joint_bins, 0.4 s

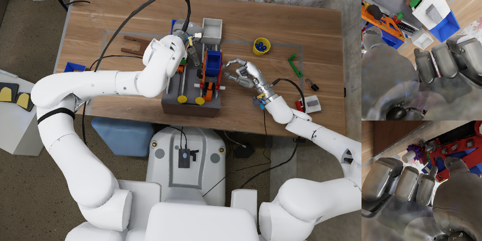R joints -1 -73 -105 -101 33 38 -24, 507 -112 184, 7 95 -31, -98 11 13, 19, tips -59 -146 234, -56 -173 235, -29 -143 139, -8 -144 134, 11 -149 126. L joints -17 48 74 -138 35 61 -64, 509 27 303, -3 4 -100, 100 0 -3, 75, tips -75 125 221, -75 214 222, -33 153 124, -12 156 120, 8 161 112. Camera 107 43 1037, 20 2 -98, 8 -100 0

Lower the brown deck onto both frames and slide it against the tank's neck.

128 128 128 129 127 129 127 56 128 128 128 128 128 128 128 128 128 128 128 128 128 128 128 131 154 122 132 111 97 144 208 128 128 128 128 128 128 128 128 128 128 128 128 128 128 128
